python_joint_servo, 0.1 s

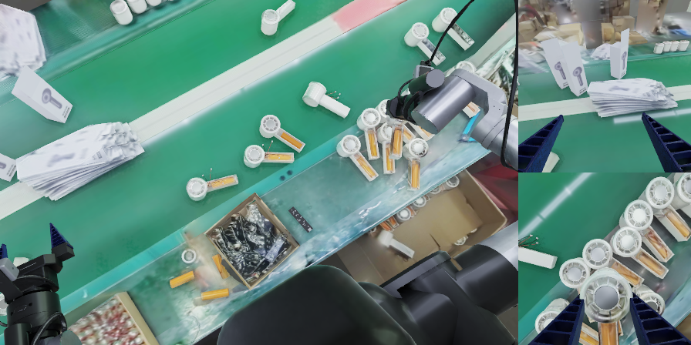R joints 5 -88 4 -99 -68 59 -33, 322 -571 142, 29 -28 -92, -67 -74 1, 52. L joints 3 34 16 -115 40 35 96, 495 379 240, 96 -6 -28, -8 -99 -6, 103. Camera 173 -26 1023, 23 -14 -96, -52 -86 0
right.servo_j([0.096, -1.542, 0.066, -1.726, -1.183, 1.024, -0.583])
right.gripper.move(0.052)
left.servo_j([0.058, 0.596, 0.277, -2.013, 0.703, 0.611, 1.673])
left.gripper.move(0.103)

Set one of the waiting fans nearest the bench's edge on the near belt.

right.servo_j([-0.078, -1.486, 0.161, -1.706, -1.159, 1.087, -0.642])
right.gripper.move(0.011)
